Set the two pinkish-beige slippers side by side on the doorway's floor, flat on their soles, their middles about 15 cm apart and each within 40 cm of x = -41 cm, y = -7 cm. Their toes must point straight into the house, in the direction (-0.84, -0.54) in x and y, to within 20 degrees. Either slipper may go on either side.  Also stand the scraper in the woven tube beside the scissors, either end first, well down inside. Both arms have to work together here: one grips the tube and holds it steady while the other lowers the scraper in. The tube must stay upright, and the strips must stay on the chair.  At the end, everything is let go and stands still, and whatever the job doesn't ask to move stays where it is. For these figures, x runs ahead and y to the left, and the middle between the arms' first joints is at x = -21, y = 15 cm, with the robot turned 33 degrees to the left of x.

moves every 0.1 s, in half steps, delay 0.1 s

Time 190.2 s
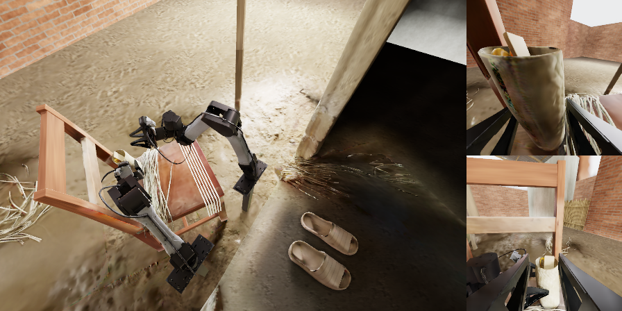C557 R387683386406493466467497594044 L367727384462504592592494538069

hold
hold
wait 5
L500500500500500500524
L500500500500500500524
L500500500500500500513
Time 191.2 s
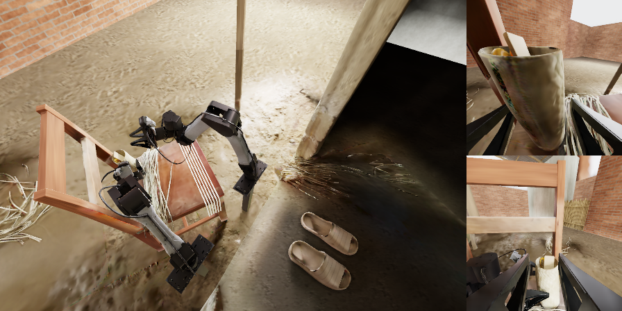C557 R387683386406493466467497594044 L367727384462504592592494538087

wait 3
L502498496
L504496495
L508490484497496500500
L511484474496492498500
L517470463496488498500
L515446459498486501500
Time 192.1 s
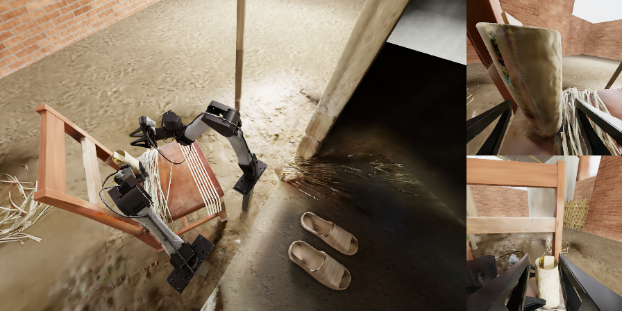C557 R387683387406493467467497594044 L369730381461509592591492540094

L521436447498482504500
L526440438495478504500
L533452431493476500500
L533456431492474499500
L525462447493478500500
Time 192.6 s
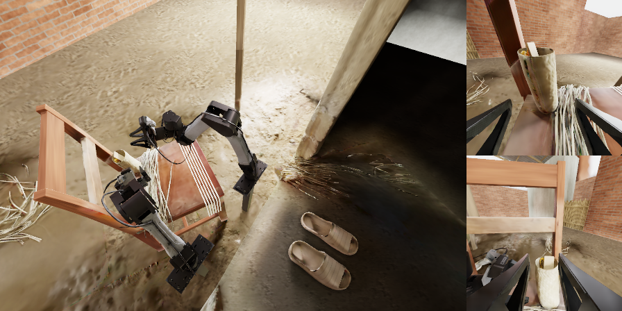C557 R387683387406493467467497594044 L375723369451513586586492550094

L517470460496482501500
L505482476497488502500
L502492486496492501500
L501490494
L502486496
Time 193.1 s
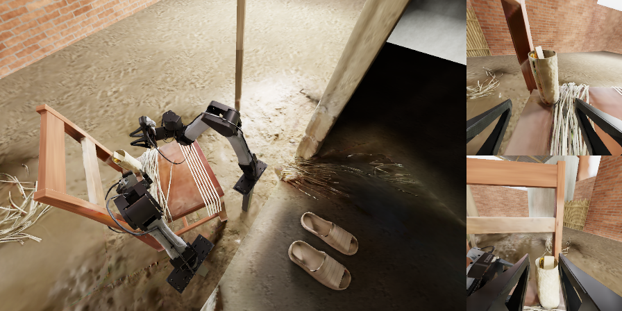C557 R387683387406493467467497594044 L378720363444516581581493558094

L503482498
L503480498
L502482499
L502492499
hold
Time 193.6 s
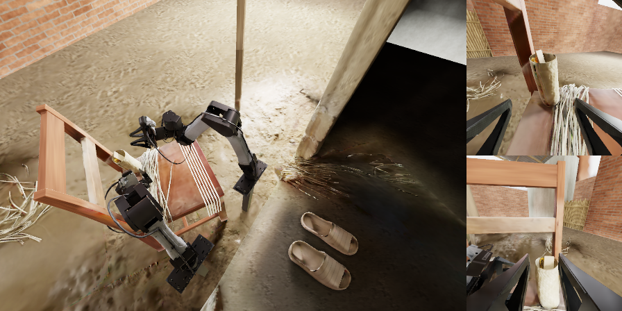C557 R387683387406493467467497594044 L378718363443515581581494558094

L502506499
hold
hold
hold
hold
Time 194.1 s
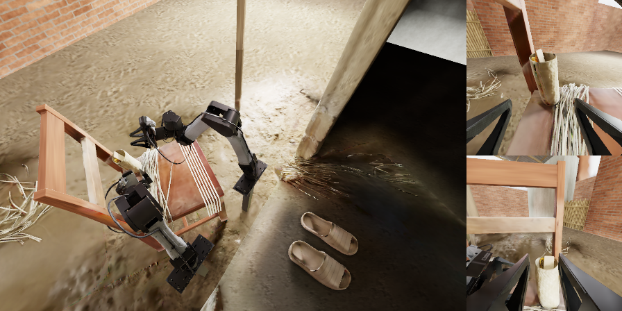C557 R387683387406493467467497594044 L378718363443516581581495558094

hold
hold
hold
hold
hold
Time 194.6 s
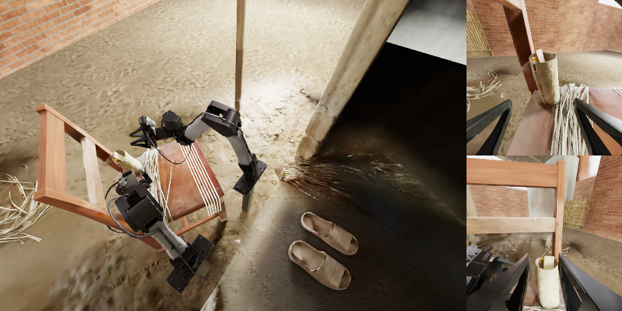C557 R387683387406493467467497594044 L378718363443516581581495558094

hold
hold
hold
hold
hold
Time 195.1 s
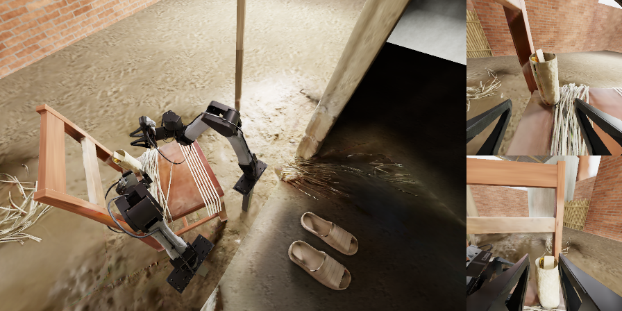C557 R387683387406493467467497594044 L378718363443516581581495558094

done
